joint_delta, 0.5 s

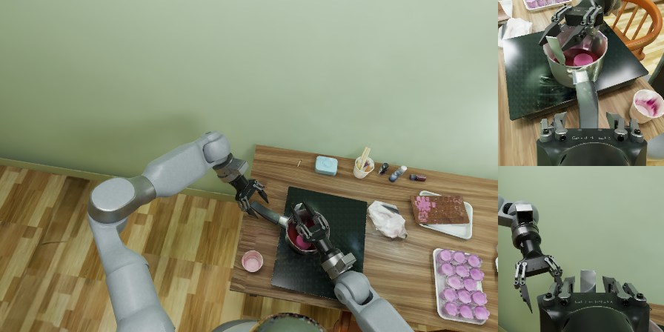R joints -77 46 -2 112 39 13 1, 471 -82 208, 83 55 3, 55 -82 -17, 46. L joints -19 -55 80 -69 -45 -7 69, 473 36 150, -31 -56 -77, -88 48 0, 65. Camera 33 54 1288, 47 3 -88, 9 -100 1

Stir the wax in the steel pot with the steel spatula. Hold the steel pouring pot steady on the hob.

R464469516526508519503501 L482510496501492502524501
